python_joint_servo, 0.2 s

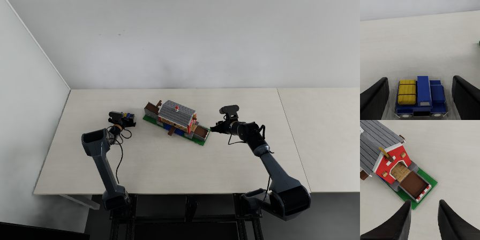R joints 18 71 -56 10 41 1, 317 -175 244, 60 26 -76, 24 -96 -14, 30. L joints 16 130 -57 37 -48 -16, 512 343 35, 90 -20 -38, -22 -98 -1, 69. Camera -170 17 1070, 53 0 -85, -1 -100 -1
right.servo_j([0.321, 1.246, -0.982, 0.169, 0.711, 0.018])
right.gripper.move(0.030)
left.servo_j([0.273, 2.266, -0.995, 0.649, -0.843, -0.274])
left.gripper.move(0.069)

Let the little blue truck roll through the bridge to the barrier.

left.servo_j([0.266, 2.289, -1.012, 0.637, -0.848, -0.266])
left.gripper.move(0.070)
